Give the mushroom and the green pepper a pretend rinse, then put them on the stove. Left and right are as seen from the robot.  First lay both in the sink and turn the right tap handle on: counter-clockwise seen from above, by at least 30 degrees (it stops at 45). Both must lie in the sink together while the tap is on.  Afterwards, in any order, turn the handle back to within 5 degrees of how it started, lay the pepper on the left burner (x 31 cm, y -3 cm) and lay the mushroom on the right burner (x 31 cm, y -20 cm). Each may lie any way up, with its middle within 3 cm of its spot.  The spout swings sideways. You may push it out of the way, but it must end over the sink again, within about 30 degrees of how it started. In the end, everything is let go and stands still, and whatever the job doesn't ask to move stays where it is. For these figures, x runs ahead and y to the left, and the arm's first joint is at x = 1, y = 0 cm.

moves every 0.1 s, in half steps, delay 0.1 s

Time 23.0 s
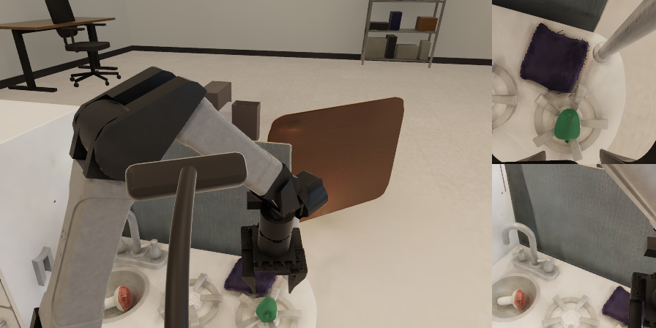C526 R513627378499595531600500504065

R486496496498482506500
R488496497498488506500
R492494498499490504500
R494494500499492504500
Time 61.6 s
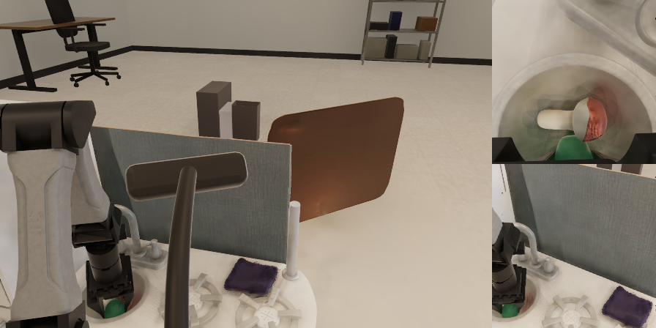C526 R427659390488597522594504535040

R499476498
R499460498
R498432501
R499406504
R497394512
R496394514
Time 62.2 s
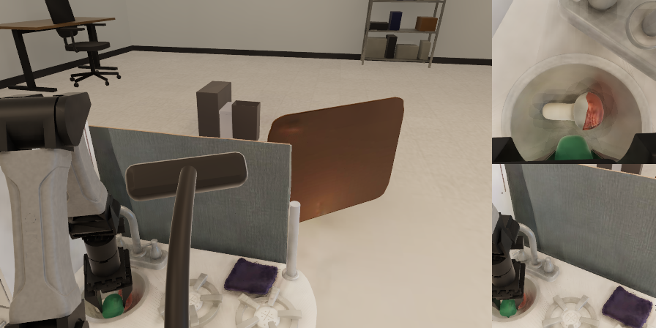C526 R427652389488597522594504535040

R497414512
R498434506
R498454499
R498466499
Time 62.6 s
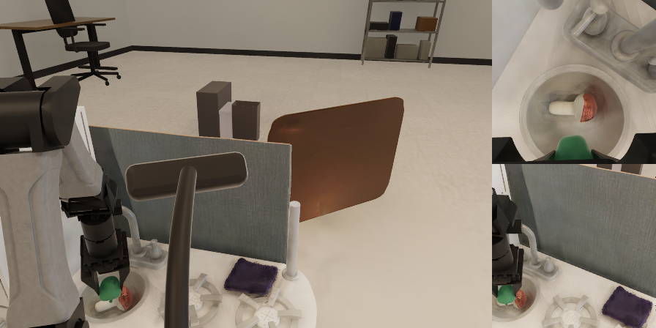C526 R427642390488597522594504535040

R498468508
R498468516
R497468520506500500500
R494466521508500500500
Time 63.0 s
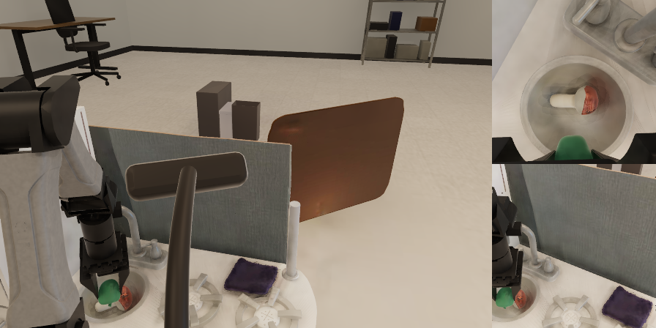C526 R427642388488598518594504535040

R497470520508500500500
R498480514
R501494502
R503502495
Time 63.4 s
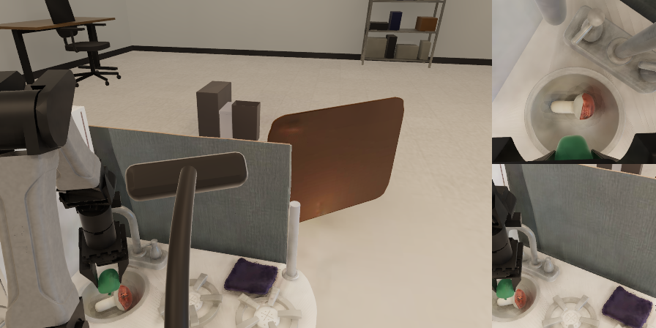C526 R426638392488597523594504535040

R503504495
R503504497
R502504499
hold
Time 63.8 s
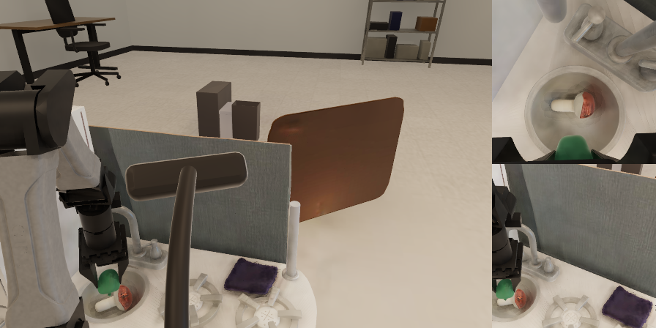C526 R426638391488597522594504535040

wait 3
R515498498500502500500
R532494498500504500500
R557488495501506498500
R579482492501508498500
R582480489499506498500
R583484483499504498500
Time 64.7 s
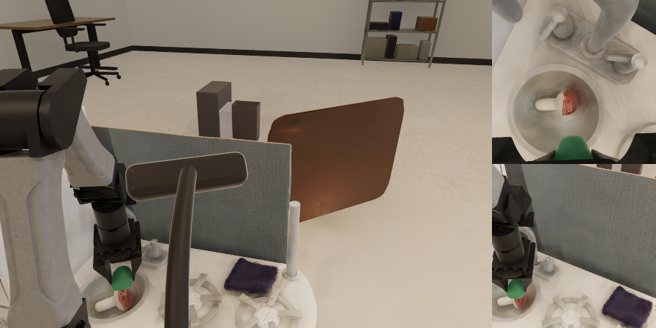C526 R436636393490597524596503528040

R580490478496500499500
R582490480496500499500
R552494483
R551494487499496502500
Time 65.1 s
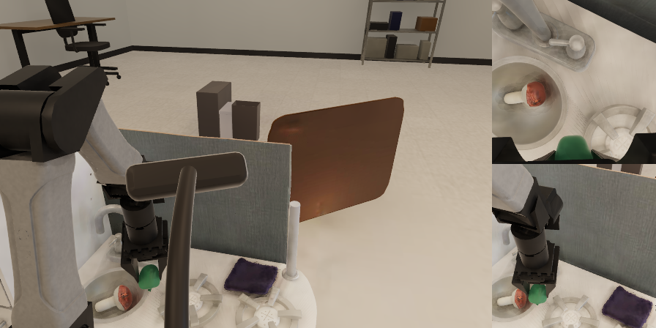C526 R450635391494597524598501520040

R557494495501496502500
R571494498501498502500
R556494500
R544504505501496502500
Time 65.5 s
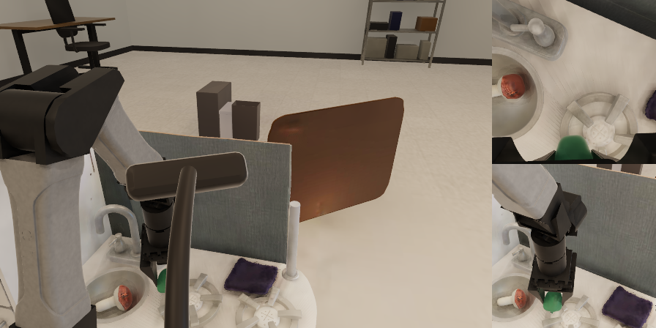C526 R459635389495597523598501517040

R534516503501494502500
R533524500499496504500
R529522501
R516524510501494502500
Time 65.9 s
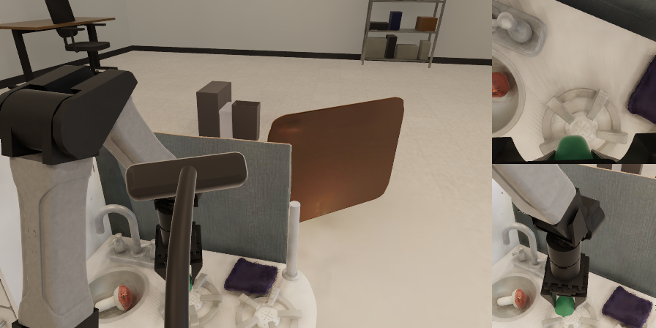C526 R466635389496597523599500515040

R506526516505492503500
R503530519506492502500
R505528520508494502500
R504526518508496502500
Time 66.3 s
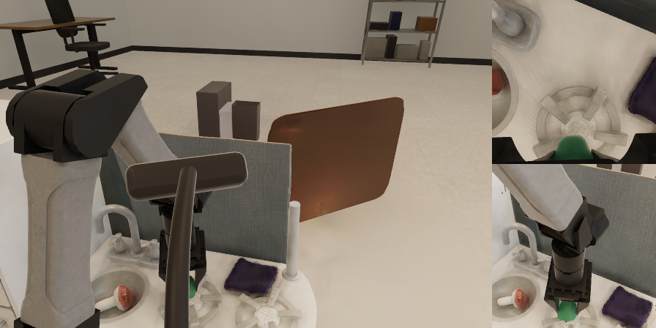C526 R468638388496598522599501515040

R503526513506496502500
R501528511505496503500
R498528506503496503500
R499526504503494503500
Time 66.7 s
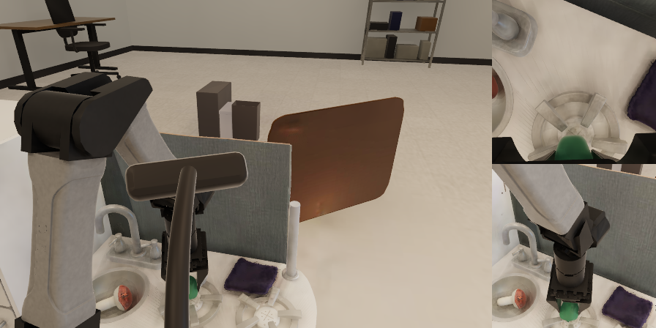C526 R469640389496597523599500515040

R497522503503494503500
R498520501501494502500
R496518499501496504520
R495518497501496504520
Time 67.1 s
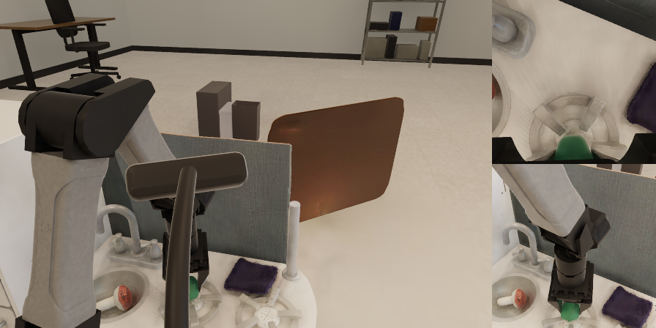C526 R469641390496597524599500515042

R495516497501496504514
R497516497
R495516497
R495512495
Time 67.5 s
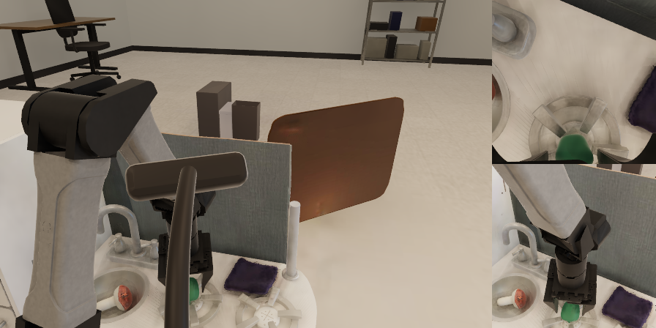C526 R469642390495597524599501516059

R496506499
hold
hold
hold
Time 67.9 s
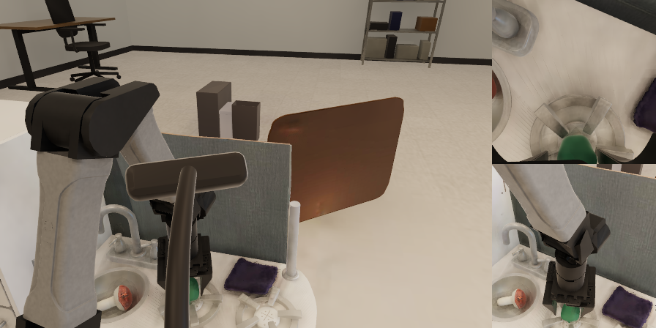C526 R468643390494597524598502517059

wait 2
R500488500
R502478501
R495456503500504500500
R491432504500506500500
R466428512503526503500
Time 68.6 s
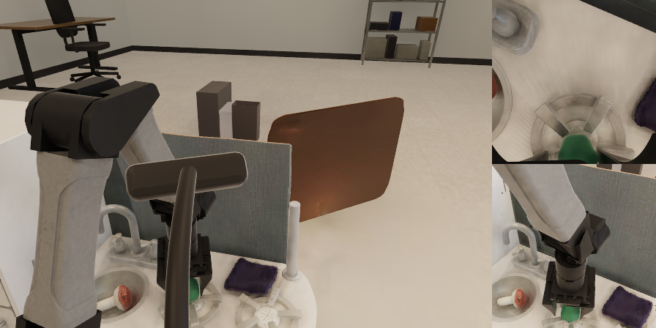C526 R468643389494597523598502517059

R445432519507546504500
R412458520507570506500
R391482513506588510500
R375506504509600515506
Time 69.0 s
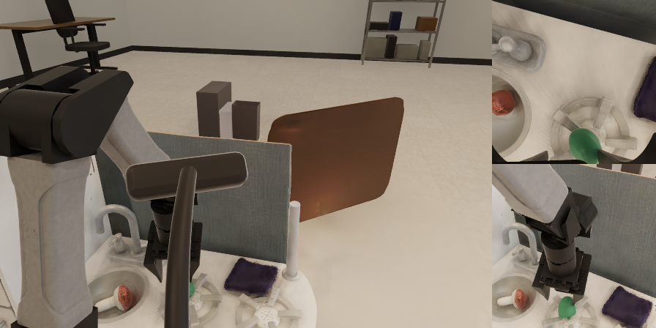C526 R461635393500596528600500499059

R363522503511606520505
R361536502513612520505
R377542505512616516500
R398536518517618507500
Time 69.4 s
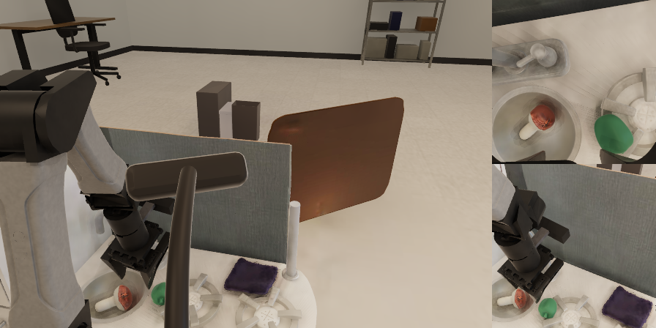C526 R439638392506595529591507460065

R409532532523616500500
R437522533523596498500
R459510537524578496500
R487492540521556497500
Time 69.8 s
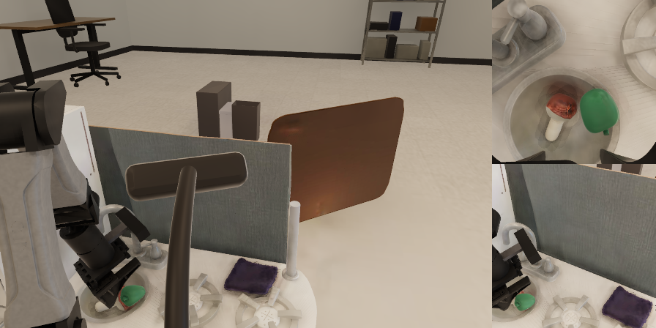C526 R423646391519595526567508426065

R500486537516538496500
R505486526511524497500
R504490518507514496500
R505492512503510495500
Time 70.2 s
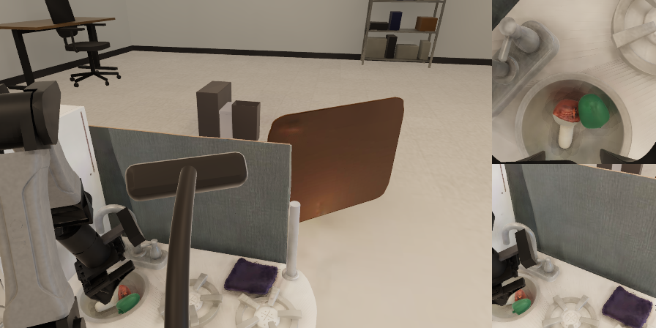C526 R423645395523593529553513416065

R504492509503508495500
R502492507503506497500
R501496502
hold
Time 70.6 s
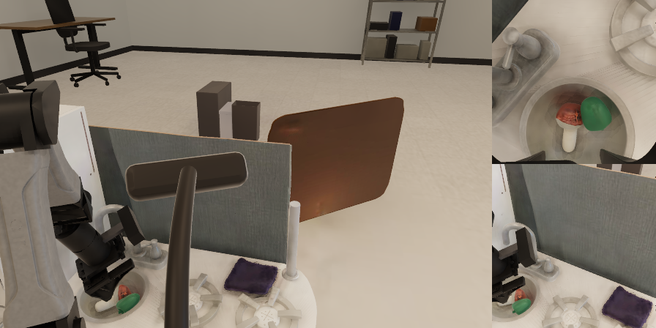C526 R423645397525592530550514415065

hold
hold
hold
R498498501
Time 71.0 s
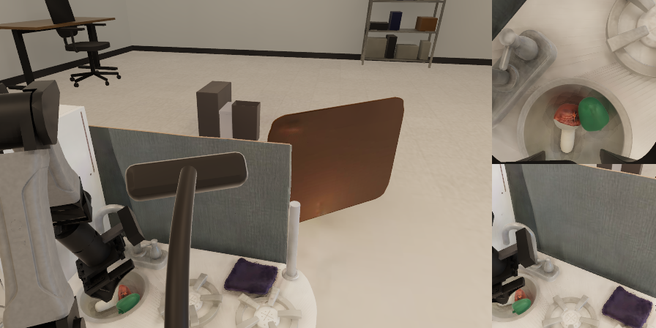C526 R424645396526592529550513414065

R502502509502496501500
R504508516
R511522530505492503500
R517536546509486504500
R518546548511486505500
R512546549511484507500
R497542541513486507500
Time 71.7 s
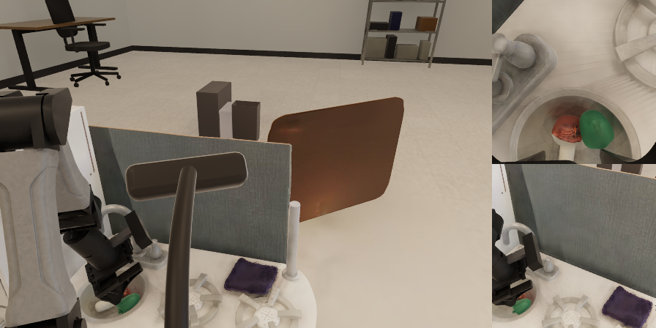C526 R427651399527592530552512415065

R491538535512488509500
R495534528511492507500
R501536519507494504500
R508532517508496500500
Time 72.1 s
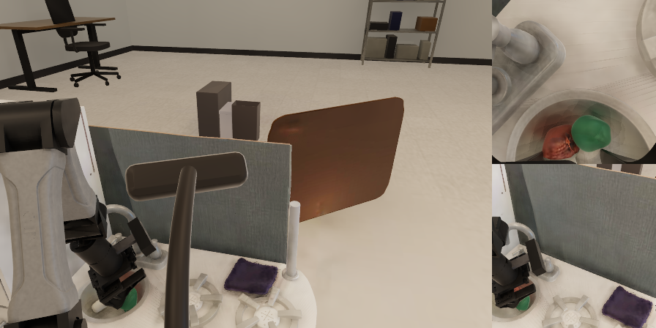C526 R425657401521592532555516418066

R511526520509496498500
R513516520509498498500
R514510518509498498500
R514508518509498498500
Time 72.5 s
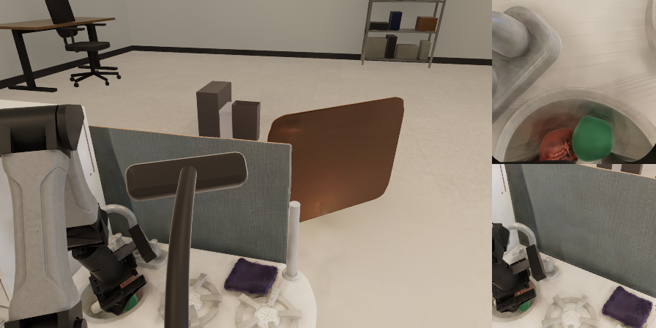C526 R425660401521593532555516418066

R514506518509498498500
R514506518509498498495
R514506518509498498495
R514504518509498498490
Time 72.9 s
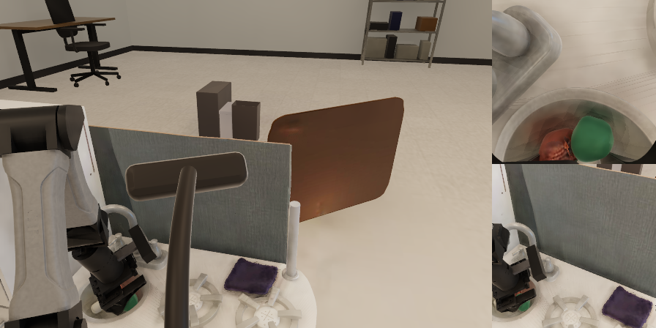C526 R425660401520592532555516418063

R516506517507498496490
R517506515507498496490
R522506510504500493490
R521506508503500495495
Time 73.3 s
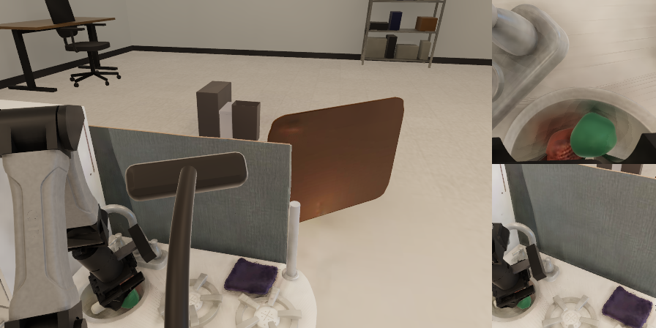C526 R423660402518592534556519419047

R523506506504500493490
R526508503503502490490
R528508503503502490495
R527506501503502490493
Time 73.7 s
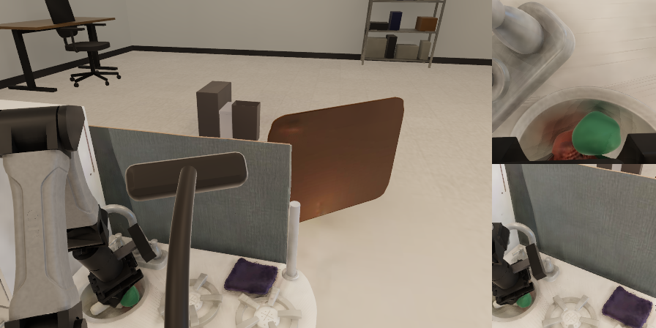C526 R423660403517592535556520420036

R527506501501502490495
R527506501500504492495
R527500501500504492505
R527496501501504490500
R527476499501504490500
R527456499500504492500
R528424497500504492500
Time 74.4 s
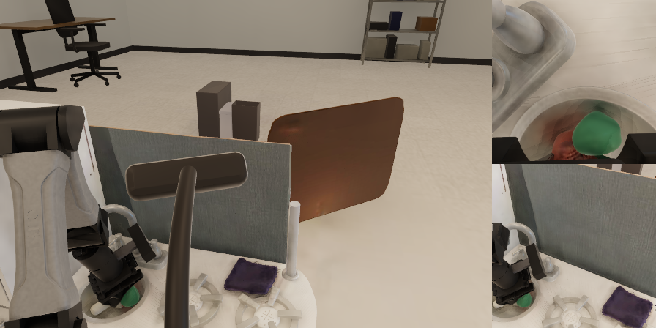C526 R423660403517592535556520420035

R524396496500502492500
R515386491
R505394481
R499424473492498500500
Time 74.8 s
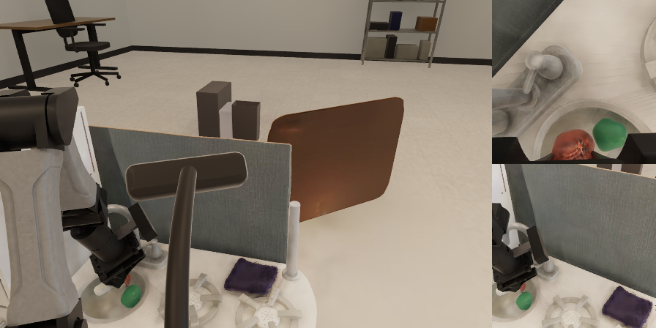C526 R426646406522590539555522419035

R496446474490498499500
R494466478491498502500
R493476481493496502500
R490478489
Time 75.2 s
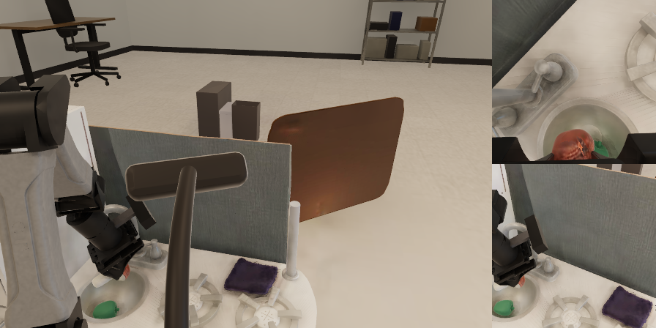C526 R427640404524590536555518419035

R489478495500496506500
R488476499503496505500
R485476500503496505500
R488480499500496506500
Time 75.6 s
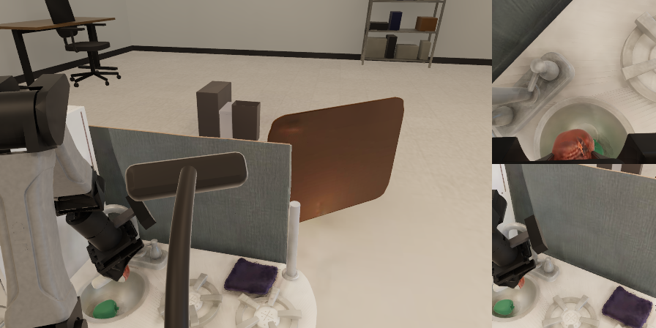C526 R428639403524591535555517418035

R491492496
R491500494
R490502497
R494500500
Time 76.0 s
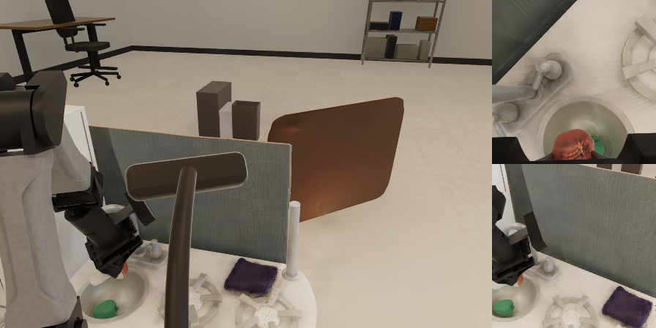C526 R427637402522591535556517419035

R497500503
R497500503
R499500504
hold
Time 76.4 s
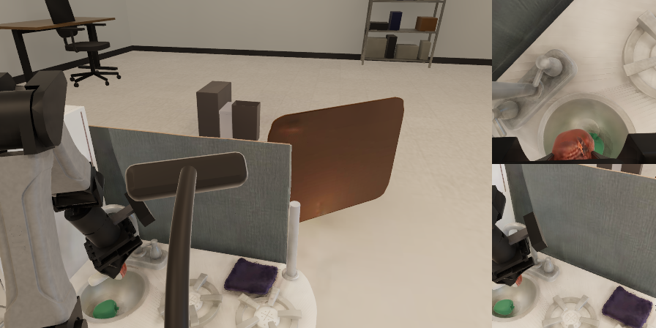C526 R426637402521591535556518419035

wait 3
R515494498
R528488495
R553476487499502498500
R574468480497502497500
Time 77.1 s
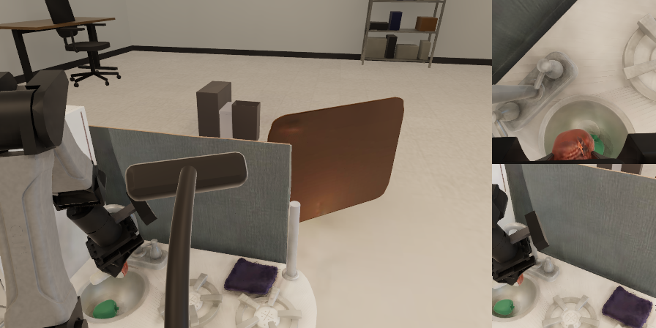C526 R428636403521591535556519419035

R579472467491500496500
R583482454486498496500
R581492443482494497500
R582494441480494497500
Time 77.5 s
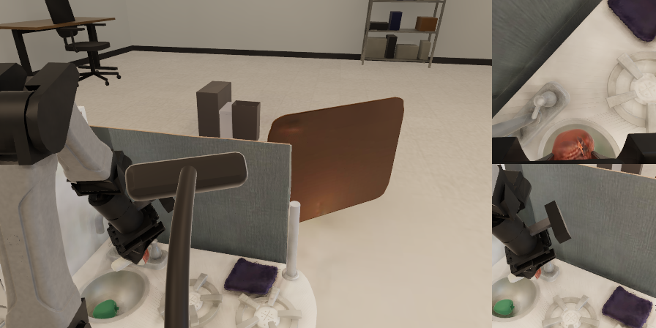C526 R439629405523590537553520418035

R556500446482492497500
R555502450484492498500
R560502452484492500500
R572500453485494500500
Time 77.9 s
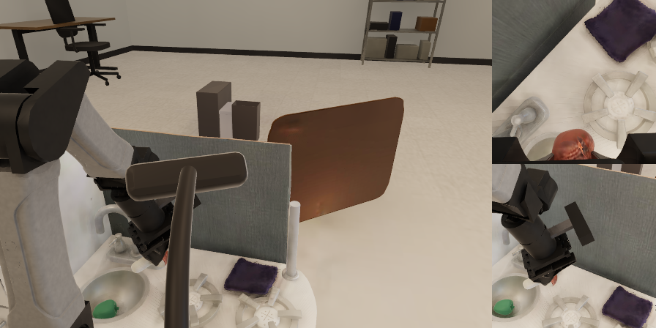C526 R452626401524591533554516417035

R558502460488496499500
R555500465490494499500
R558498470490492499500
R572496469492492500500
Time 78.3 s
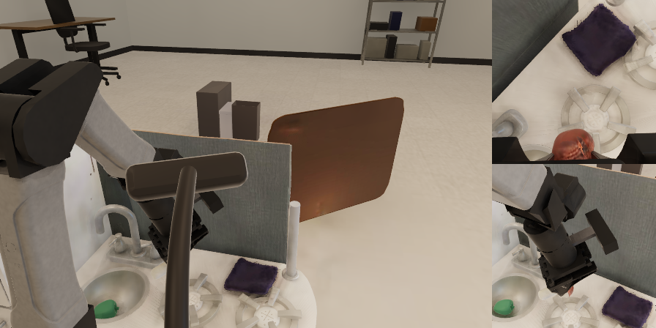C526 R464626395524593528554511416035

R560496477494496498500
R559500480492494498500
R559504479492492500500
R574506478490494499500
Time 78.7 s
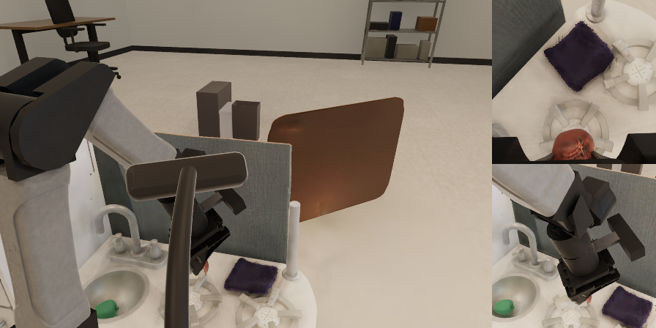C526 R475625393526593527554509416035

R558514476489496501500
R553524473487494503500
R554530469487494503500
R568534470487494503500
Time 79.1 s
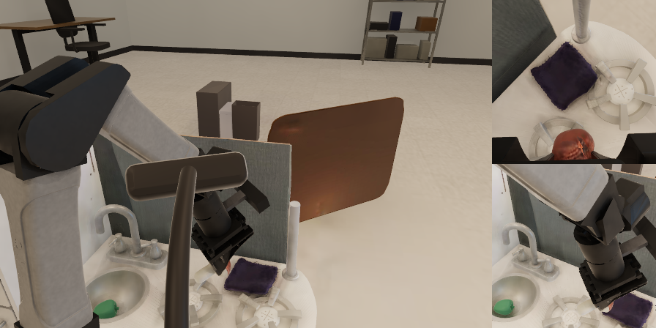C526 R486624391527593526553508416035

R557528474487496503500
R558530478489496501500
R558534478489494501500
R569542475489494503500
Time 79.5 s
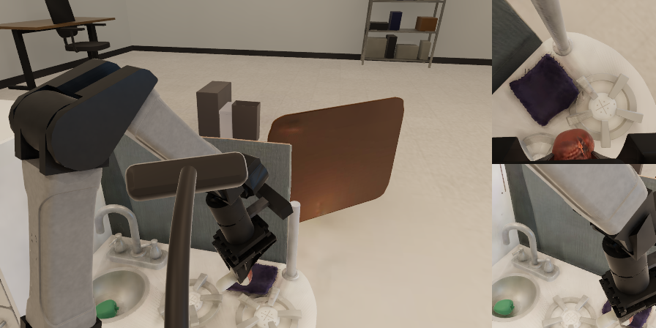C526 R497626388528594522554504416035

R556538476491496502500
R549542480493496502500
R539544487494496500500
R541548494496496501500
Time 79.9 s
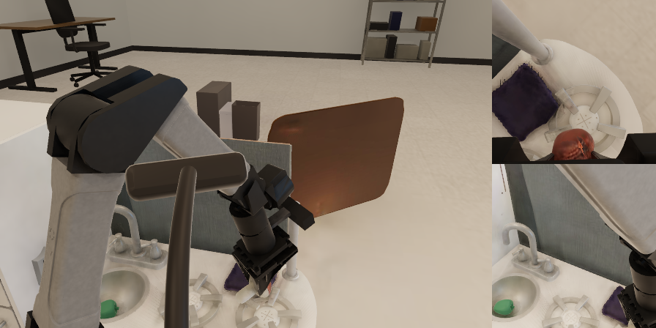C526 R507631384527595518554501416035

R533540499
R527538499
R518536503
R511540505
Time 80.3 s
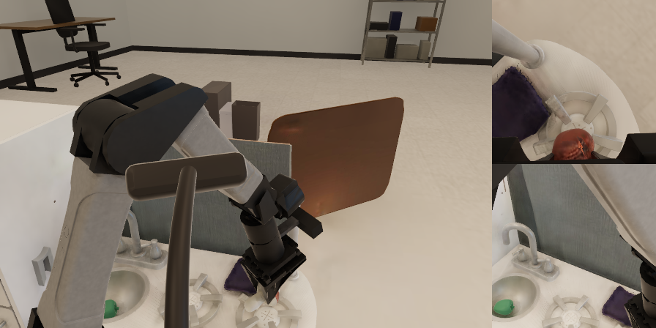C526 R510635383526595516555500417035

R510538503
R508538502
R504538499
R503538497
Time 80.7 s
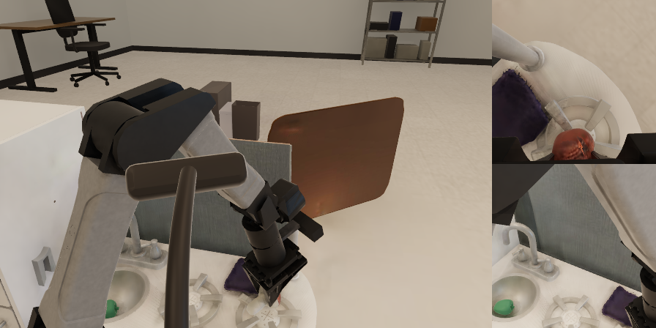C526 R511638384526595517556500417035

R501536496
R500536494
R498532491
R496530491
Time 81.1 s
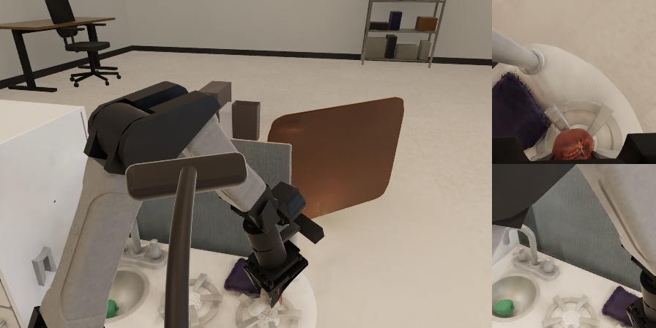C526 R512639384527595518556500417035

R494528490498502501528
R494528490498500501528
R493528488497502503519
R493528488
